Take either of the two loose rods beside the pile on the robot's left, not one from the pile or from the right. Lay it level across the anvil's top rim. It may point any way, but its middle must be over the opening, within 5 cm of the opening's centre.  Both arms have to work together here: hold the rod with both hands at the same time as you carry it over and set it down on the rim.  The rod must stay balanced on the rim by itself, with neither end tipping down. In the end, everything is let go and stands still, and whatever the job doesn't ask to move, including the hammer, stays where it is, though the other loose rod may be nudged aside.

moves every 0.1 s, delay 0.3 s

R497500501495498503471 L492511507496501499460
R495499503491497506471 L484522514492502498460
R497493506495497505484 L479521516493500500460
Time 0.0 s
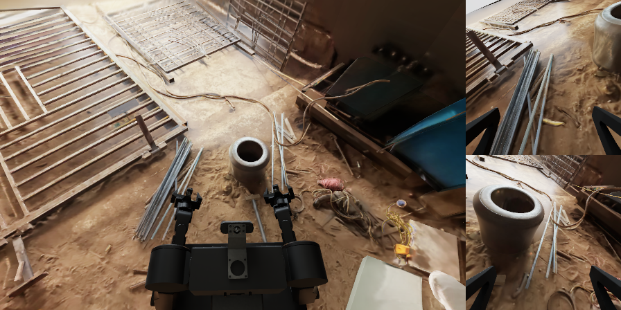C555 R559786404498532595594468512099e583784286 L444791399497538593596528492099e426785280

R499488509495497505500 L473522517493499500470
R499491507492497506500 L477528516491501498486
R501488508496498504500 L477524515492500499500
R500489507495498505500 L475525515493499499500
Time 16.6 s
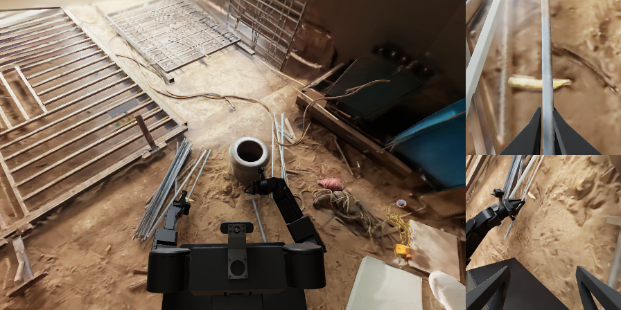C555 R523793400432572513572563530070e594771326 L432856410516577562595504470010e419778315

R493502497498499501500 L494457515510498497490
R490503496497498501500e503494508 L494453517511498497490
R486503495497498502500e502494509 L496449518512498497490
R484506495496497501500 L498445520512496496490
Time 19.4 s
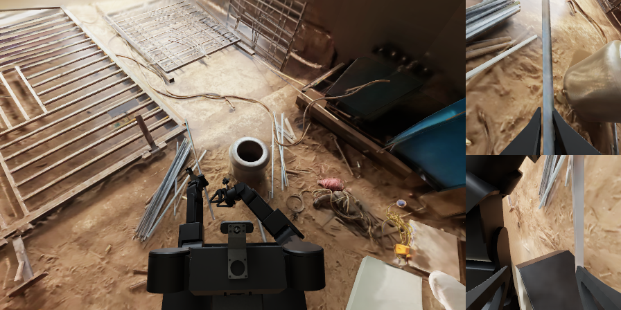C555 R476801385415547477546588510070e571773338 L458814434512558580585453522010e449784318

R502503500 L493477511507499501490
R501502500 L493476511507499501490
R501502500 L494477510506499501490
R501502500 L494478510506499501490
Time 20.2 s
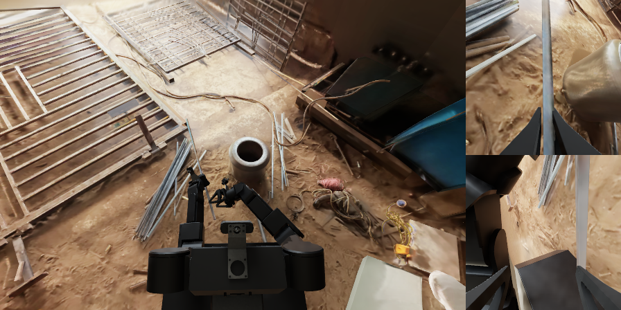C555 R476801384415548477547588510070e571772339 L459814434512558580585453522010e448784318

L494476511507499501490
L494477511506499501490
L495477510506500501490
L495477510506500501490
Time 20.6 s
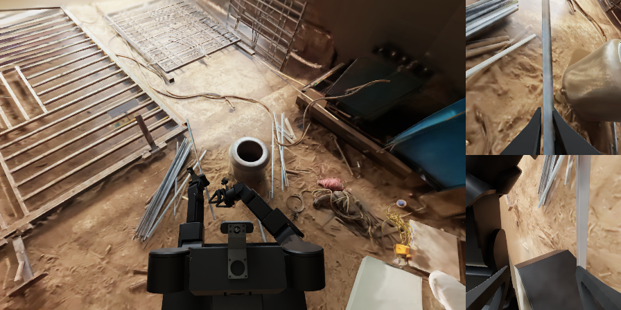C555 R475801384415548476547588510070e571772340 L459813434512558580585453522010e448784318

L500500500500500500490
hold
L500497502
L498488505504500501490
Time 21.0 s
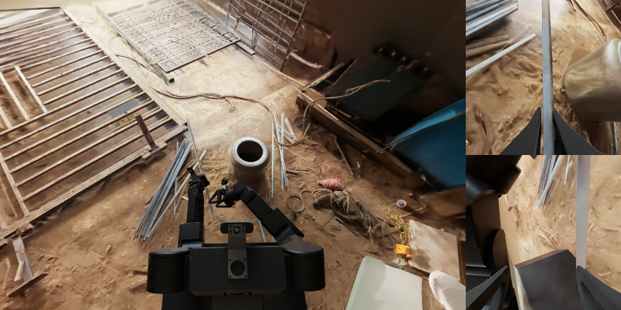C555 R475802384416548476547588510070e571772340 L459814434512559580585453522010e448784318

L497483507505500501490
L497483507505500501490
L497483507505500500490
L497483507505500500490
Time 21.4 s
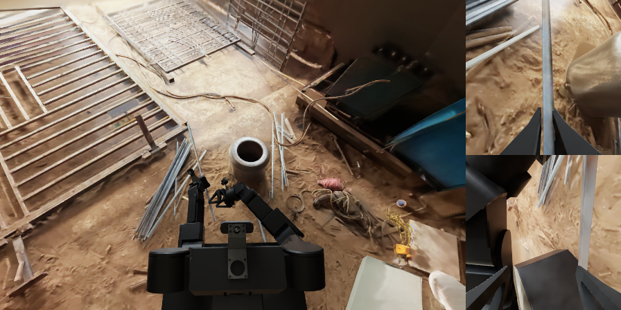C555 R475802384416548476547588510070e571772340 L460818433512562577585454524010e448784318

L496483507505499501490
L496483507505499501490
L496483507505500500490
L496482507506500501490
L496483507505499501490
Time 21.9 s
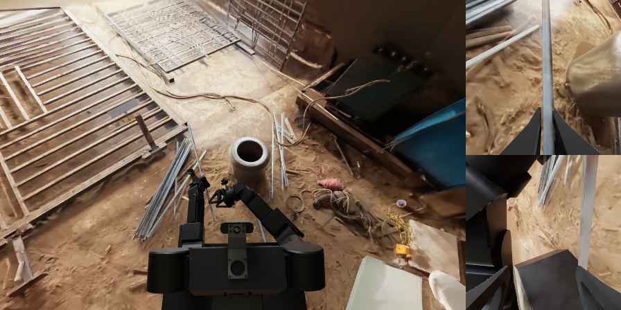C555 R475802384416548476547588510070e571772340 L460818432512562577585454524010e448784318

L497483507505499500490
L497483507505500500490
L496482507506500501490
L496483507505499501490
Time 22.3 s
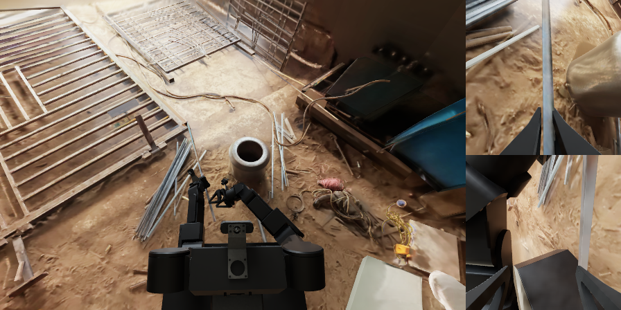C555 R475802384416548476547588510070e571772340 L460818432512562577585454524010e448784318

L497483507505499500490
L496483507505500500490
L496483507505500501490
L496483507505499501490
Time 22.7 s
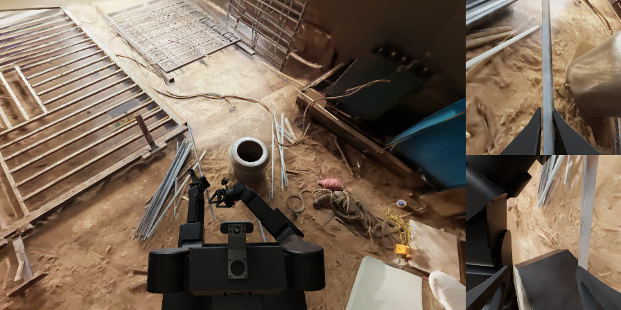C555 R475802384416548476547588510070e571772340 L460818433512562577585454524010e448784318

L496483507505499500490
L496482507506500501490
L496482507506500501490
L496483507505499500490
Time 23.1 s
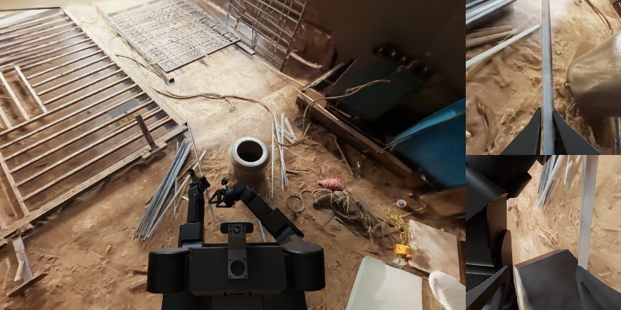C555 R475802384416548476547588510070e571772340 L460818432512562577585454524010e448784318

L496483507505499500490
L496483507505500501490
L496483507505500501490
L497483507505499500490
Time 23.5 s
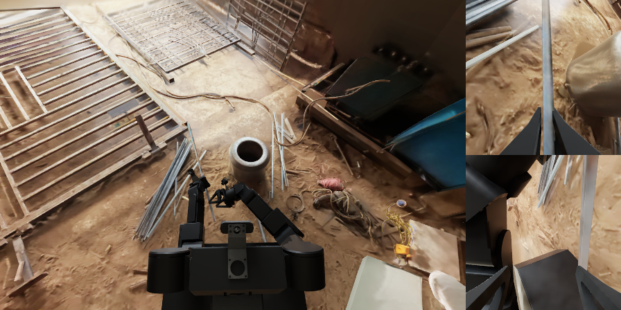C555 R475802384416548476547588510070e571772340 L460818433512562577585454524010e448784318

L497483507505499500490
L496483507505499501490
L495482507506500501490
L495482507506500501490
L496483507505499500490
L497483507505499500490
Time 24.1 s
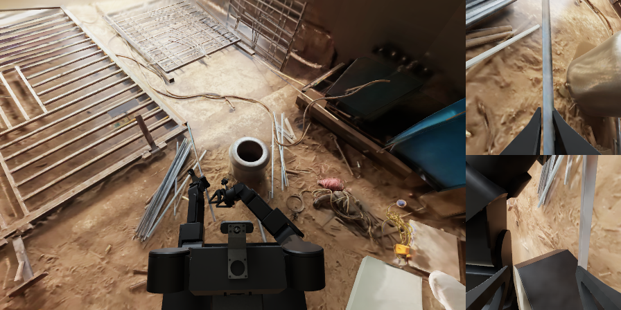C555 R475802384416548476547588510070e571772340 L460818432512562577585454524010e448784318

L496483507505500500490
L495483507505500501490
L496483507505499501490
L497483507505499500490
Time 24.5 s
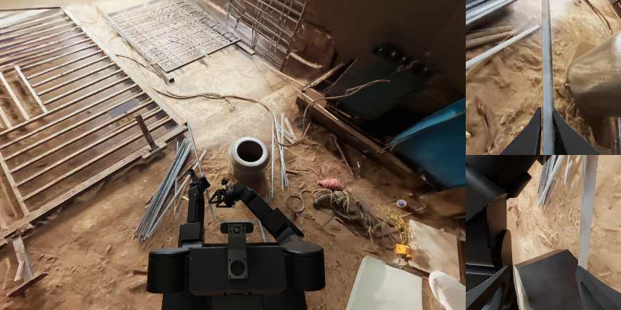C555 R476802384416548476547588510070e571772340 L460818433512562577586454523010e448784318

L496482507506499500490
L495482507506499501490
L495483507505499501490
L496483507505500500490
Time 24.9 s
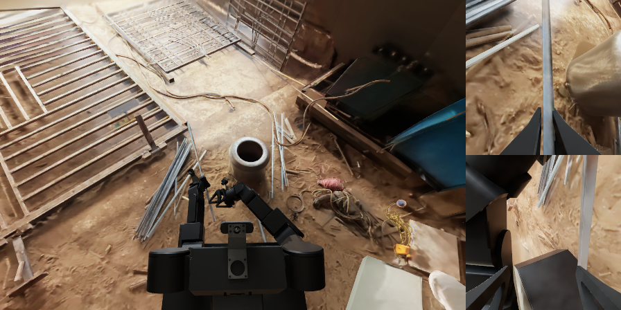C555 R476802384416548476547588510070e571772340 L460818432512562577586454524010e448784318

L496483507505500500490
L496483507505499501490
L496483507505499501490
L496482507505500500490
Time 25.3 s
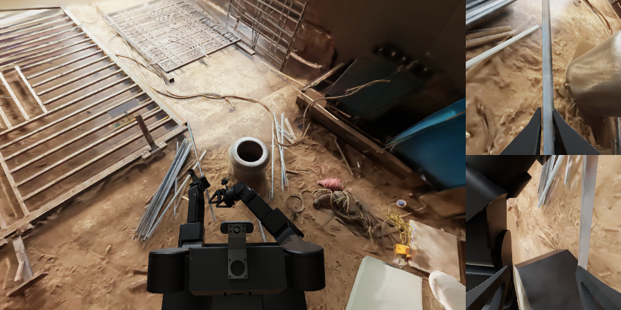C555 R476802384416548476547588510070e571772340 L460818433513562577586454523010e448784318

L496482507505500501490
L496482508506499501490
L496482508506499500490
L496483507505500500490
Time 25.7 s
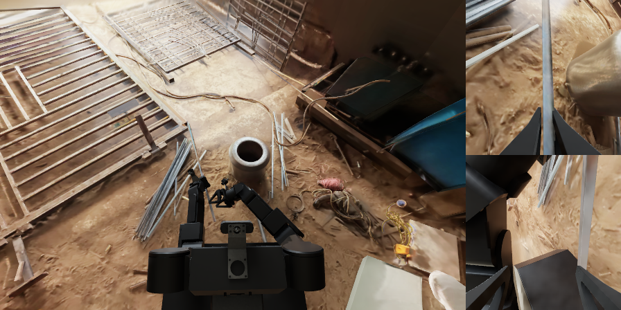C555 R476802384416548476547588510070e571772340 L460818432513562577586454523010e448784318

L496483507505500501490
L496483507505499501490
L496483507505499500490
L496483507505499500490
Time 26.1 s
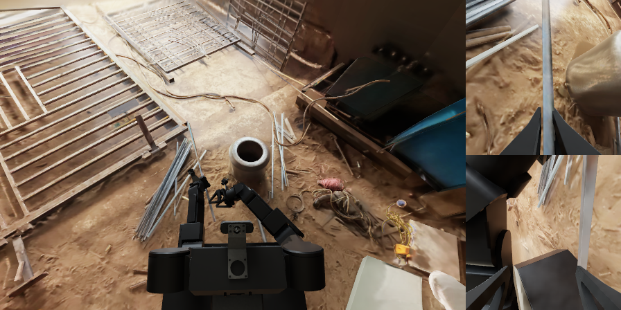C555 R476802384416548476547588510070e571772340 L460818433513562577586454523010e448784318

L496482507506500501490
L496482507506500501490
L496483507505499500490
L496483507505499500490
